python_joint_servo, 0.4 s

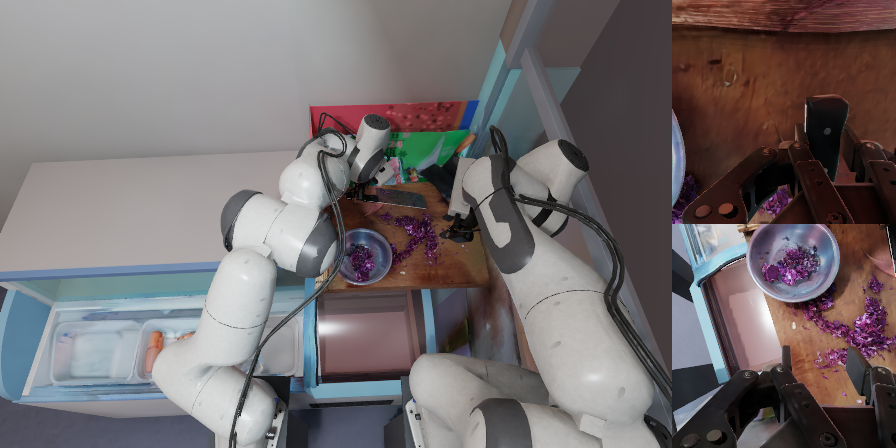R joints -10 -36 -4 -151 24 114 82, 371 -249 316, 13 40 -91, 96 -29 0, 48. L joints -30 42 4 -88 4 126 60, 628 -40 72, 0 14 -99, 100 -1 0, 30. Camera -102 -1 1136, 51 2 -86, 0 -100 -2
right.servo_j([-0.167, -0.620, -0.079, -2.631, 0.425, 1.992, 1.425])
right.gripper.move(0.048)
left.servo_j([-0.525, 0.740, 0.076, -1.534, 0.073, 2.196, 1.042])
left.gripper.move(0.030)

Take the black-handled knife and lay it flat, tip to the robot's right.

right.servo_j([-0.165, -0.620, -0.079, -2.630, 0.425, 1.992, 1.424])
left.servo_j([-0.552, 0.830, 0.087, -1.484, 0.091, 2.218, 0.994])
left.gripper.move(0.000)
